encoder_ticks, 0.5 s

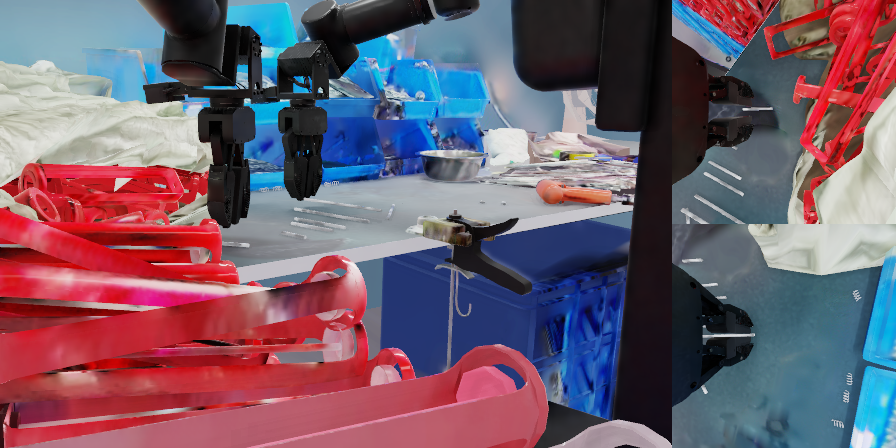R joints -80 -10 93 -31 -142 63 -51, 529 -118 32, 0 1 -100, -1 -100 -1, 5. L joints -74 49 -94 -101 158 9 72, 410 171 43, 0 0 -100, 41 -91 0, 20. Camera -336 820 239, 63 -75 -21, -77 -64 1
1138,1929,3103,1701,428,2770,1470,5,1211,2604,976,894,3842,2150,2870,20

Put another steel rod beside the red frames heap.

1119,1967,3153,1774,425,2799,1519,0,1213,2610,976,896,3842,2152,2868,20
